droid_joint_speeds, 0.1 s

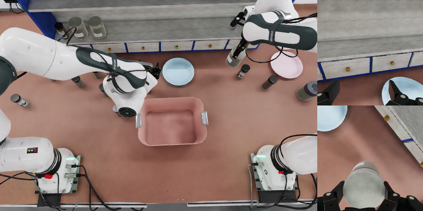R joints 19 0 -2 -129 2 129 -36, 497 -370 213, -1 4 -100, 77 -63 -3, 72. L joints 3 26 -60 -134 126 120 -139, 461 71 187, 89 -22 -40, -22 -97 3, 86. Camera -88 27 1045, 35 0 -94, -1 -100 -1

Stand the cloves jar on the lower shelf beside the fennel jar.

[0.13, 0.09, 0.11, 0.12, 0.01, -0.03, -0.20, 0.64, -0.14, 0.13, 0.01, 0.11, 0.02, -0.02, 0.07, 0.03]
